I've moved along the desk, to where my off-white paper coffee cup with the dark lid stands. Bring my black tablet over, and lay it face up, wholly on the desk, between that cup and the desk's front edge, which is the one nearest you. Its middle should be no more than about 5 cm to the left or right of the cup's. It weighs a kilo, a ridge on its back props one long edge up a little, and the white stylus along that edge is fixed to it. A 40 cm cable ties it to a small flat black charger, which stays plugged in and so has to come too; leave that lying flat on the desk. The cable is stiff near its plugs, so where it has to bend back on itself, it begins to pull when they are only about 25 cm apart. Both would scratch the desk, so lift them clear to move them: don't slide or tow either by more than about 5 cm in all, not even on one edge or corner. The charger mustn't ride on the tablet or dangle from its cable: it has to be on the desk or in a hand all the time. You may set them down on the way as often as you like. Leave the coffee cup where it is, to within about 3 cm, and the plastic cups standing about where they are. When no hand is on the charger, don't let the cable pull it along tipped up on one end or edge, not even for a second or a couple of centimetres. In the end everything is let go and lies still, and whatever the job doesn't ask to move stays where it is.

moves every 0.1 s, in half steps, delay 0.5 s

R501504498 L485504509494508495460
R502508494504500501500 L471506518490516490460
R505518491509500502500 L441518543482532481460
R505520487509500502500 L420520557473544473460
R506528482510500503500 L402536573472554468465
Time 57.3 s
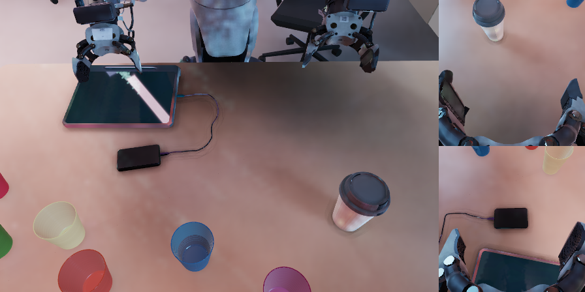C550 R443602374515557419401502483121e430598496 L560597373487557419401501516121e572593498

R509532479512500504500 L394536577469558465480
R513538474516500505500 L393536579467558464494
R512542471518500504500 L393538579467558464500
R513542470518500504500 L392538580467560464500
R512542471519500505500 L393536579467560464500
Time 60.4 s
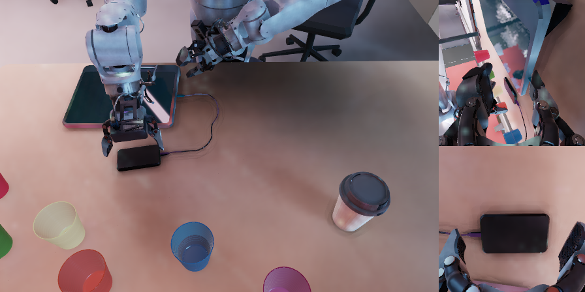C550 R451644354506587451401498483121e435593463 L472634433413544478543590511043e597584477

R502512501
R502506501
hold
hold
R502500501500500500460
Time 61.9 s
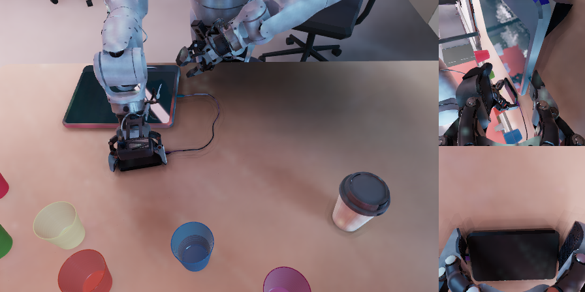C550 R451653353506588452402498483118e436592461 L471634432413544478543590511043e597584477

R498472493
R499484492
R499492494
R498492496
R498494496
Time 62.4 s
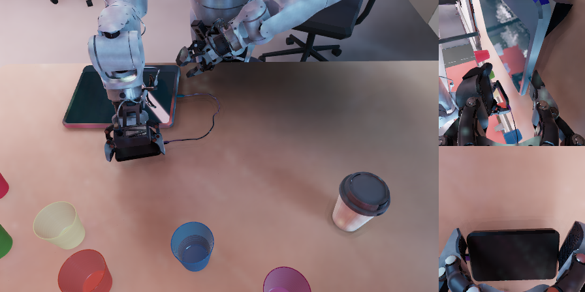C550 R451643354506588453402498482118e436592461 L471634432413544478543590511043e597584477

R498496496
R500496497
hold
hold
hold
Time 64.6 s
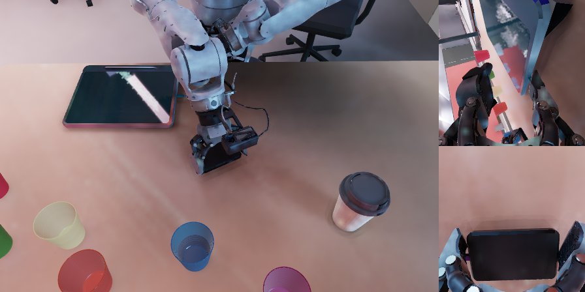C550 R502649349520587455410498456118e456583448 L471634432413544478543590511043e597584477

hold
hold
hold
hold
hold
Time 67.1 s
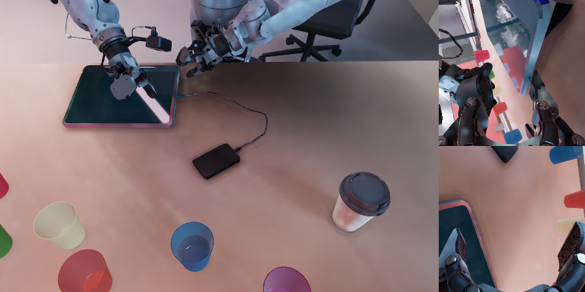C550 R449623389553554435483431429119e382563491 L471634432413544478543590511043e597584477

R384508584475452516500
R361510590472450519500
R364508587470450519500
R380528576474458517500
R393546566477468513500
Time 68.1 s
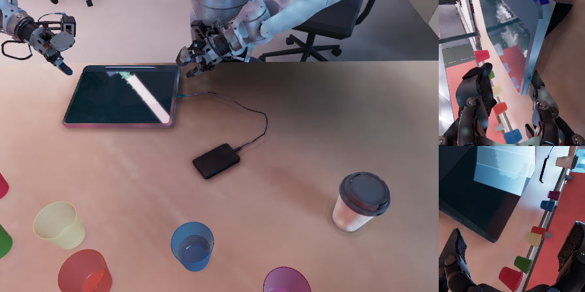C550 R394628432582549471546413482119e369531486 L471634432413544478543590511043e597584477

hold
hold
hold
hold
R500506500500500500460 L499504502
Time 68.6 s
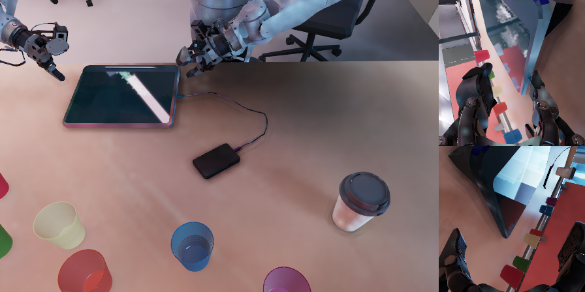C550 R388634433582548469547412488119e371546495 L471634432413544478543590511043e597584477

R503510500500500500460 L497510500
R504518498500500500460 L494518501
R504524498500500500460 L493522499e496496469
R511542493498502499465 L485540496e485498461
R517556491498502499480 L481556492
R528542487498502499494 L472542493
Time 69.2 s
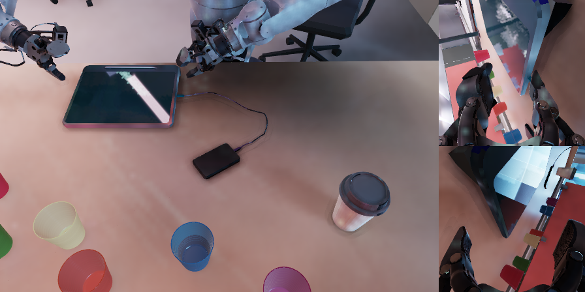C550 R388635433582548470547413488088e372548495 L471635432413544478543590511043e596584476

R532520482 L467520494
R532506485 L465504493e475502468
R531504489 L469504494e477498464
R518502496 L482502496
R507502501 L494500501
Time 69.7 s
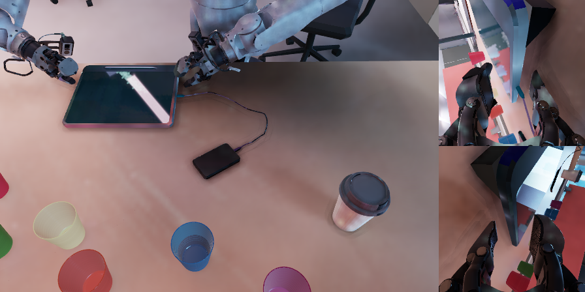C550 R391645433582549470548413488042e375556495 L468645431413545478543590511043e592585471

hold
hold
hold
R506500502 L493500499
R513500503 L487498500
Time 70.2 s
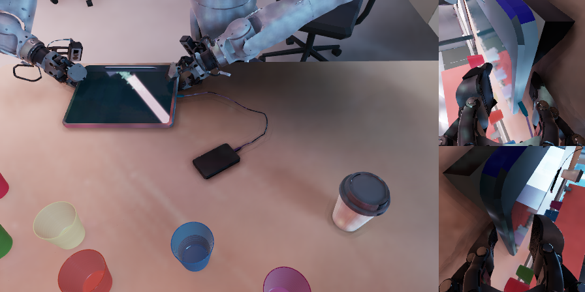C550 R397646430582549469547413488042e376558495 L462646430413544478543590511043e586586467

R510500503 L490498500
R506500502
hold
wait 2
R503500500500500500460 L499500502500500500460
R503498500500500500460 L499498502500500500460
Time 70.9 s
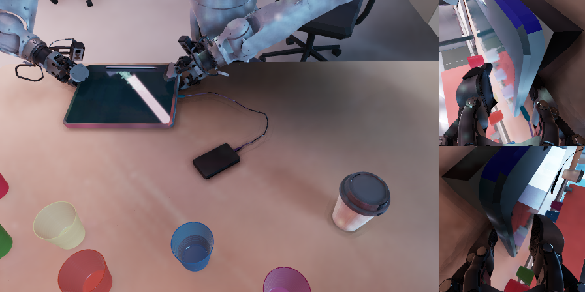C550 R398646430582549469548413488042e375557496 L461646430413544478543590511043e586586467

R502494497498500499470 L494490501500500503470
R504494498498500499474 L493490502500500503473
R504484498497500498474 L493480502498500503473e506490482
R502474497494498498474 L494470501496500502473e510488477
R502464497493498499490 L494458501493502502490
R504458498e487464513 L494454501495502503490
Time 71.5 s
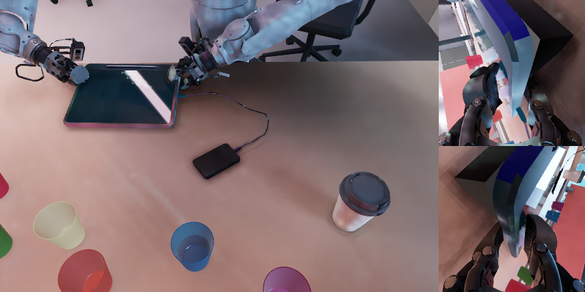C550 R398646431581549469548413487027e375556496 L461647430414545478544589511028e586586466

R503462500e490470513 L495458503
R503468500 L495462503
R503482500 L495474503
R502490497 L493484502e501494488
R502496497 L493490502e499496489
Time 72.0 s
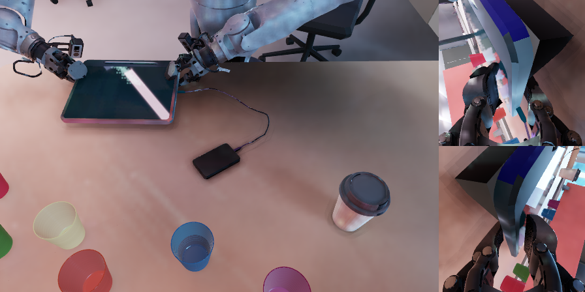C550 R398640431582548468548413490026e373552496 L461641430413544476543590509028e588584464

R504496495 L494490501
R504496495 L494490501
R502496497 L494490501
R502496497 L494490501
R502496497 L494490501
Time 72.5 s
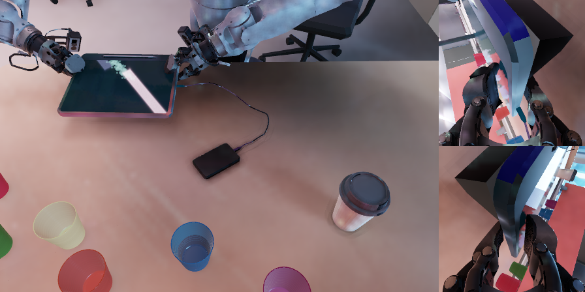C550 R398637431582548468548413489026e372547498 L461638430413544476543590509028e590583463

R502496497 L493492502
L495492503
L495492503
L495492503
L495492503
L495492503
L495492503
R516498500 L508492503
R530498501 L522492504
R555498505 L546492506
R572500508500502500490 L563494506500504500490
R594500513e495476509 L585494508
R607500515504502498490e499488514 L598494508502504501490
R614498513 L605494506502504501490
R615498511500502497490 L608496505502504501490
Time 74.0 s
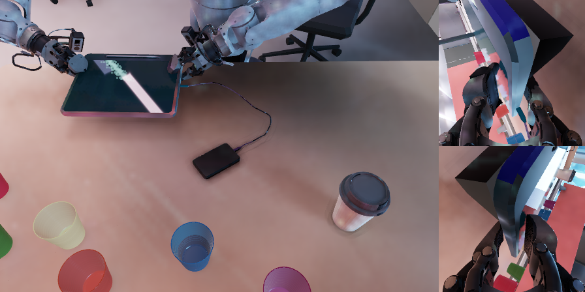C550 R404636430581548467548413491026e371545498 L467637429413544476543590508028e595580463

R618496505 L608496501502504501490
R618498505501502498490 L608498498
R617496500500504497490 L606496494499504502490
R615496499 L606496491
R594510497 L585510492
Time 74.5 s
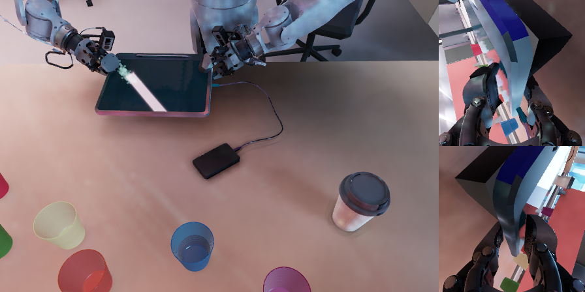C550 R429637432580548466548413489027e371543500 L493637430413544479543590507028e611569468

R575522495 L565524492500502500490
R541534496 L532536495
R517538501e516532492 L508540499
R504532501e505516487 L496534502
R504522501 L496524502
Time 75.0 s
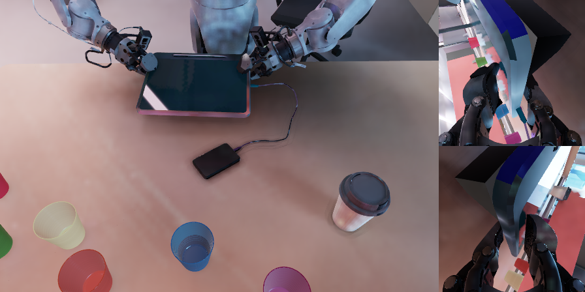C550 R456638433580549464548413488027e375553506 L519638429412544481543590506027e622557472

R506510499 L497512500
R506502502 L498504503
R506498502 L498500503
R505498504 L498500503
R505498504 L498500503
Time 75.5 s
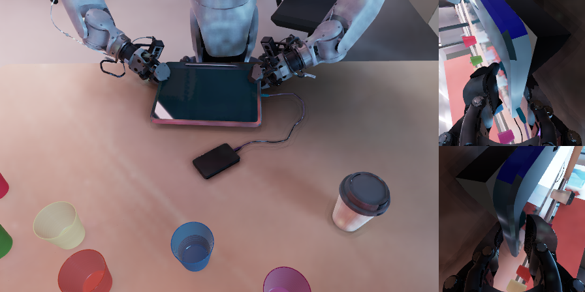C550 R460647432580548464547413488027e380562506 L523646428412544482544590506027e621558472

R505498504 L498500503
R505498504 L498500503
R506498502 L498500503
R506498502 L496500502
R505498504 L496500502
R505498504
R506498502
R506498502
R502500501 L498498503502500501516
R497502500 L498496503504500501516
L496496502504500501514
R497504500
Re491490485 L519502505
Re490488484 L535502507
R494504501 L545488507
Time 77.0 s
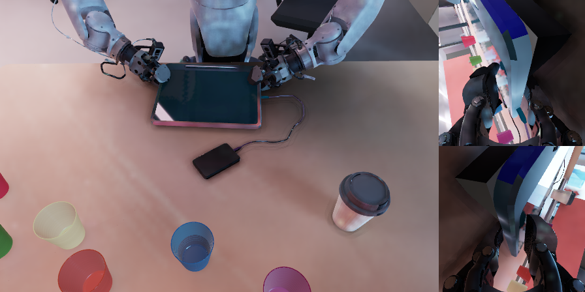C550 R460647432580547464547412488026e380563506 L523646428412543482543590507040e621559472

R493504499 L546474506
R494506501 L534438499505494497500
R496506499 L523408490508492496500
R496504499 L492422445526470495500
R496504499e491490485 L472454409549446490500
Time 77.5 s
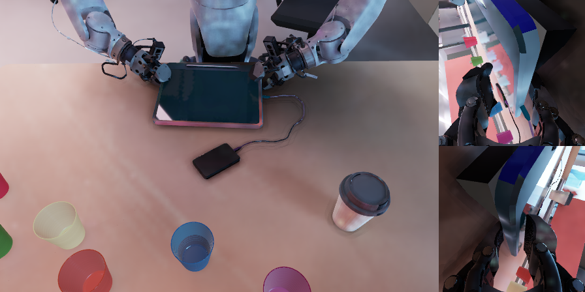C550 R461646432581547464546412489026e379562504 L527644430411543483542590507043e623555473

R497502500e490488484 L453468397553440493500
L448472394552440495500
L450484392552438498500
L448486388551436499500
L451498388550434501500e422588447
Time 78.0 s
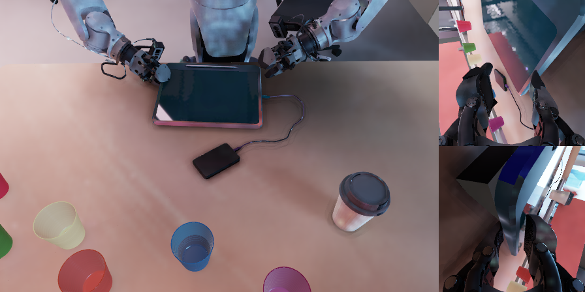C550 R461647432580547464546412488026e379562504 L529630421419553475542583537043e627547474

L449498387548432504500e405588443
L450508392549432505500
Re494492488 L450510392549434505500
Re493492487 L453518395543442503500
L454528400540450501500
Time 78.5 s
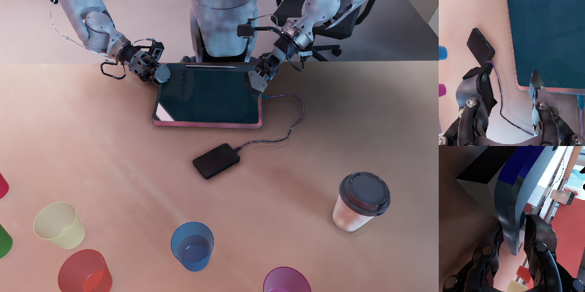C550 R460647432580548464547412488026e378561502 L516627394440571463506550587043e614560462

L467530426530464501500
L479524446520478500500
L498518473511490499500
L503506490
L507502498
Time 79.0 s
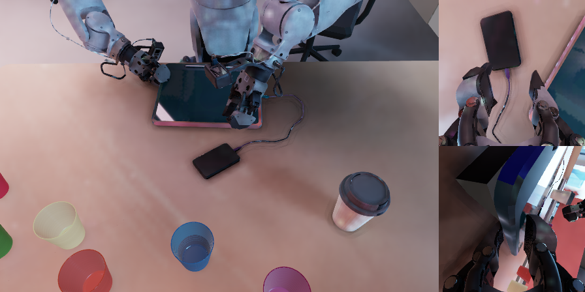C550 R460647432580548464547412488026e377560500 L503632368458585468453510588043e589573447

L506502499
L506504499e498506506
L506504499e498506506
L505506504
L503504502
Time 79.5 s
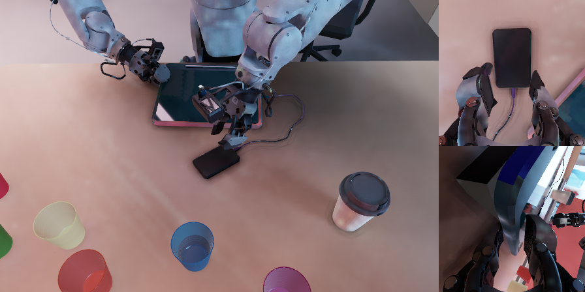C550 R460647432580548464547412488026e377560500 L500635362460587471445503584043e576572440

hold
hold
hold
hold
hold
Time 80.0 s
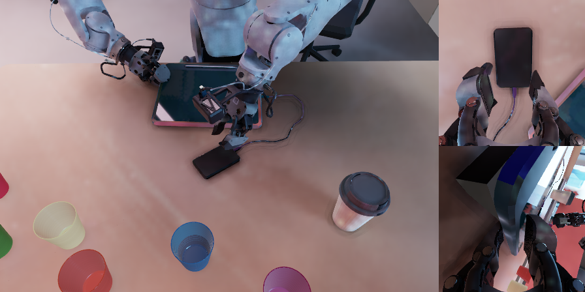C550 R460647432580548464547412488026e377560500 L500635361461587471445503584043e576573440

L494512495498498499540
L486526492498498499540
L476544489500500500536
L471556485500500500517
L477552484500500500507
L483546489
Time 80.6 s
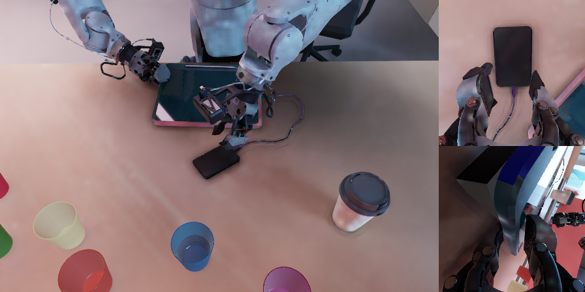C550 R460647432580548464547412488026e377560500 L500636361461587471445503583055e574573440

L493534492
L497526498
L498512496
hold
L498496496
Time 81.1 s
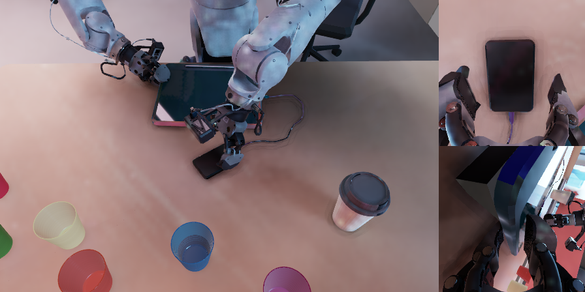C550 R460647432580548464547412488026e377560500 L495648358461587471444503583091e566573438

L500496497
L500496497
hold
hold
hold
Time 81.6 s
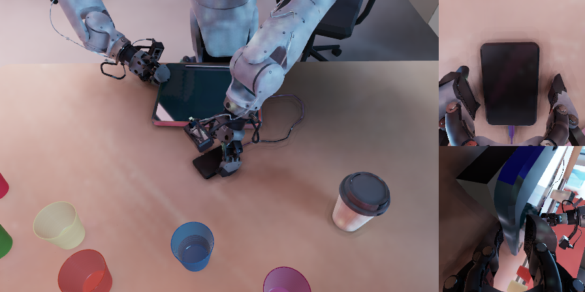C550 R460647432580548464547412488026e377560500 L494652358461587471445503583091e563573438

hold
L500500500500500500460
L500500500500500500460
L500500500500500500460
L499502502500500500460
L499502502500500500460
L500502500500500500460
L500492500
L502482501
L500458500
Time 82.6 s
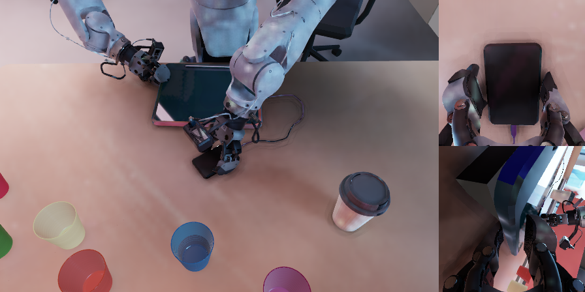C550 R460647432580548464547412488026e377560500 L494651358461587471445503583071e563572437

L498440499
L495444496
L497454495
L501474496
L499488494
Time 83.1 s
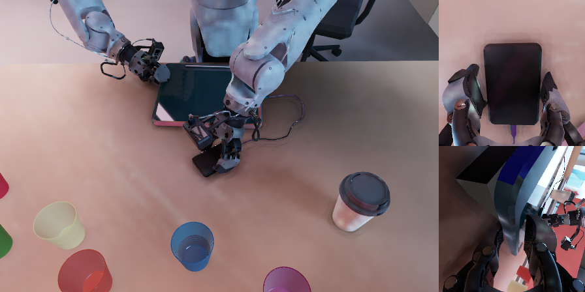C550 R460647432580548464547412488026e377560500 L495648358462588471445504583071e564572437

L500496497
L500496497
L500496497
L500496497
L500496497
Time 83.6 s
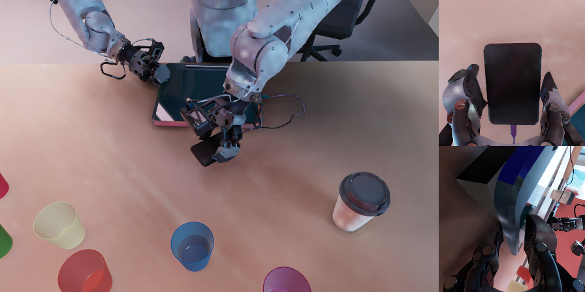C550 R460647432580548464547412488026e377560500 L494640358461587471445503583071e568572437

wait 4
L518500499
L537500498
L577504499
L600506502
L627508500
L637506500
